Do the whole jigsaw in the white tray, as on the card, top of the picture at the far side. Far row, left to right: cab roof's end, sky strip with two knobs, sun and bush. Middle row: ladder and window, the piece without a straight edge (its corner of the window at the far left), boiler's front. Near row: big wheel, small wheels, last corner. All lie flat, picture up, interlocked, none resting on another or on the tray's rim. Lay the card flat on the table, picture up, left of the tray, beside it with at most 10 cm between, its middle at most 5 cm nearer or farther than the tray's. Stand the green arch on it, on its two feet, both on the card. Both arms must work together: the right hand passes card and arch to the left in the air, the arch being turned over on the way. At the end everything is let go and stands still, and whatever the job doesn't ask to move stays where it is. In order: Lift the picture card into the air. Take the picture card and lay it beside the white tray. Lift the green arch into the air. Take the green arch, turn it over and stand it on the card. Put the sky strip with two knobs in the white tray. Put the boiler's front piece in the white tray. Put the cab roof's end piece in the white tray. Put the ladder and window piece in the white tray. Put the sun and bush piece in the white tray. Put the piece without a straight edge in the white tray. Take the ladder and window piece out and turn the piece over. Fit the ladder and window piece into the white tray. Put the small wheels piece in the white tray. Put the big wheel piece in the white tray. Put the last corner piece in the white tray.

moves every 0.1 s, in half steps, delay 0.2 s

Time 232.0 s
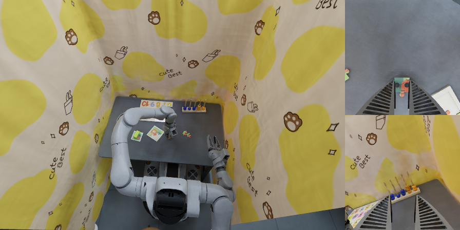C557 R578793393492517598591542500047e557779228 L499839415499600501411500453026e450700372

L421510514500450500500
L437510513500458500500
L461508509500474500500
L478508506500486500500e480512500
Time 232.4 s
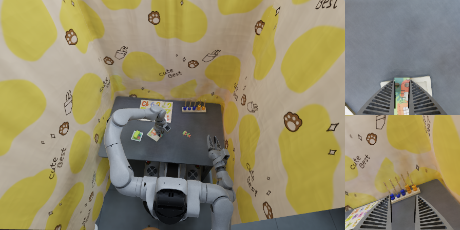C557 R578793393492517598591542500047e557779228 L482840418499600500436500423026e437700371

L492508499500494498500e486512501
L494508498
L496504500
hold
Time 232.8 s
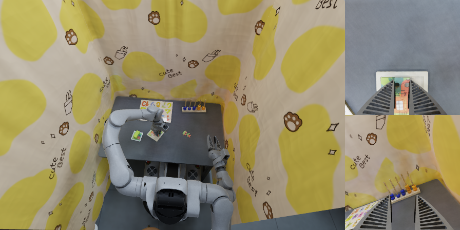C557 R578793393492517598591542500047e557779228 L478841419500600501442500418026e434701371

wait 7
L500502500
L500504500
L500506502
L500504502
L500502502
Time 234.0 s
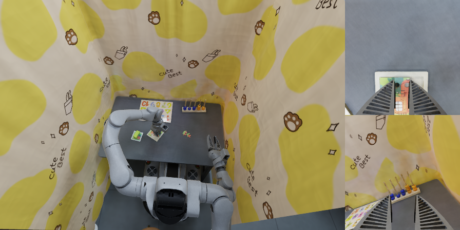C557 R578793393492517598591542500047e557779228 L478842419500600500443500418026e434702371

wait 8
L502502500
hold
hold
hold
hold
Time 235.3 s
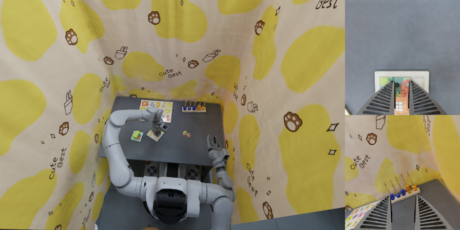C557 R578793393492517598591542500047e557779228 L478843420500600501443500418026e434702371

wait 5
L502500500500500500514
L502500500500500500506
hold
hold
hold
hold
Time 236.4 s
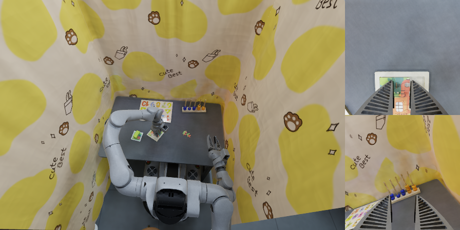C557 R578793393492517598591542500047e557779228 L478843420500600501443500418032e434702371

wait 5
L498496500
L500492500
L500490500
L498488500
L498492500498498502500
L498494500
L500498500500498500480
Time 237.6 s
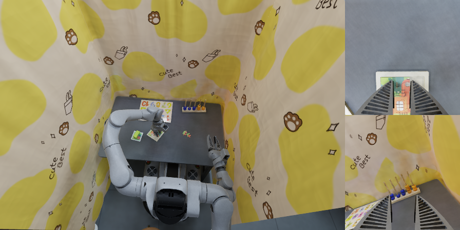C557 R578793393492517598591542500047e557779228 L478842420500600501443500418032e434702371

L500500496500498500480
L500498496500498500494
hold
hold
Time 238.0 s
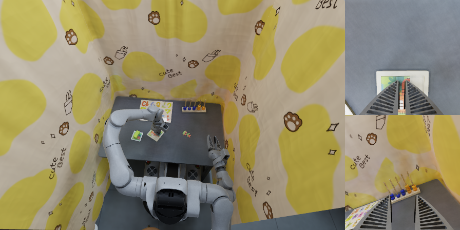C557 R578793393492517598591542500047e557779228 L478841420499600501443500418010e435702371

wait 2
L498502500
hold
L500506500
L500508500
L500510498
L500510498
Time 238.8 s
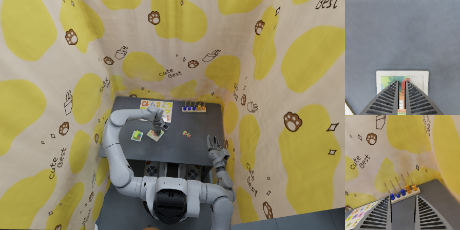C557 R578793393492517598591542500047e557779228 L478841420499600501444500417012e434701371

L500508498
L500506500
L500506500
L502504500
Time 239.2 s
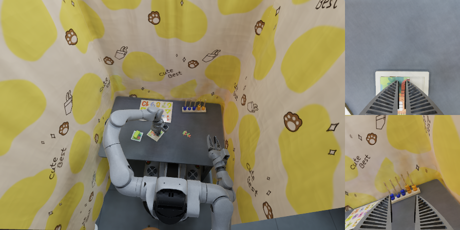C557 R578793393492517598591542500047e557779228 L478842420499600501444500417012e435702371

L502504498
L502504498
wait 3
L500502500
hold
hold
L500500500
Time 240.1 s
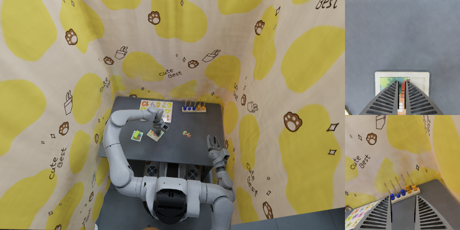C557 R578793393492517598591542500047e557779228 L478843420499600500444500417012e435702371

L500498500
L500494502
L500490502
L500488500
L500488502
L498490502500500500521
L500494502500500500521
L500494502500500498511
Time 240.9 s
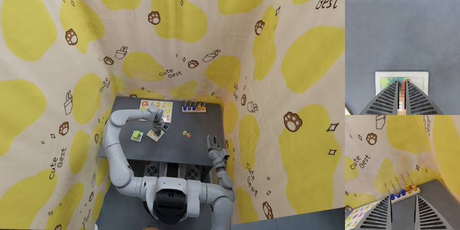C557 R578793393492517598591542500047e557779228 L478842419499600500443500418017e435702371

L500496502
L500496502
L502496502
L502496502
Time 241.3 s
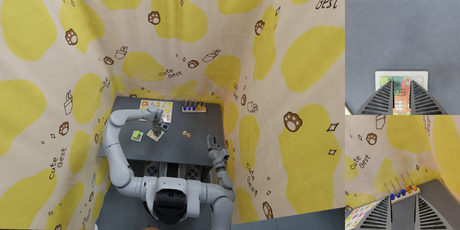C557 R578793393492517598591542500047e557779228 L478842419499600500443500418032e434702371

hold
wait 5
L500500500502500502508
L500500502504498502508
L500502504508498503505
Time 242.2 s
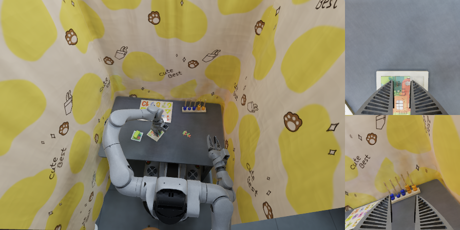C557 R578793393492517598591542500047e557779228 L478841420500600500443500418032e434701371

L498502504510498503500
L500502502510500503500
L498502504508500503500
L496502504
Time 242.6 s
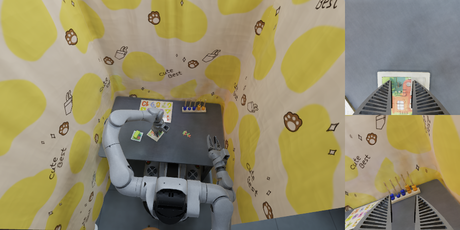C557 R578793393492517598591542500047e557779228 L479841420499600505444503417040e434700371

L496504504
L498506502
L498508502
L496508500
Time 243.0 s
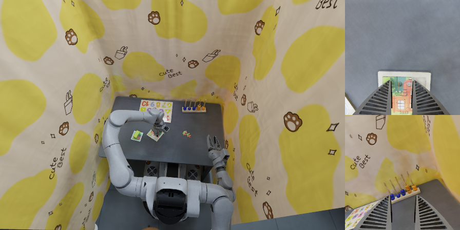C557 R578793393492517598591542500047e557779228 L479842420498600507444505417040e434700370

L496506500
L496504502
L496504502
L496504500
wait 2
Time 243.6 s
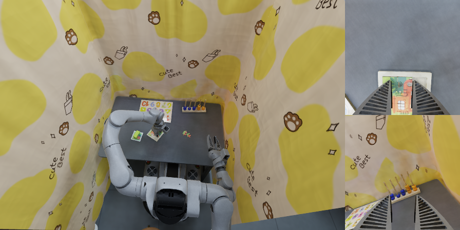C557 R578793393492517598591542500047e557779228 L479842420498600508444505417040e434700371

hold
hold
hold
L500502500
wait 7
L500502500500500500496
hold
hold
hold
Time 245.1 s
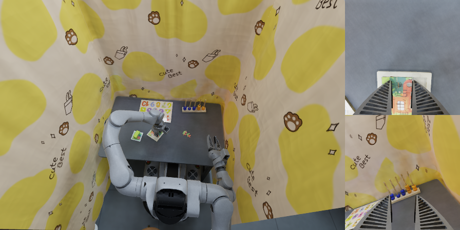C557 R578793393492517598591542500047e557779228 L478843420497600508444505417037e435701371

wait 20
L500500500500500500505
L500500500500500500505
hold
hold
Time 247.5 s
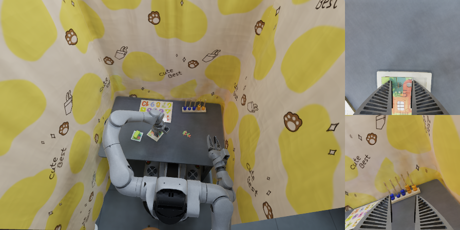C557 R578793393492517598591542500047e557779228 L478843420497600508444505417039e435701371

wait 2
L500500500500500500495
L500500500500500500495
L500500500500500500495
hold
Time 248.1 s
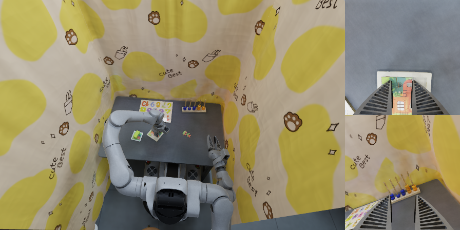C557 R578793393492517598591542500047e557779228 L478843420497600508444505417036e435701371

hold
hold
hold
hold
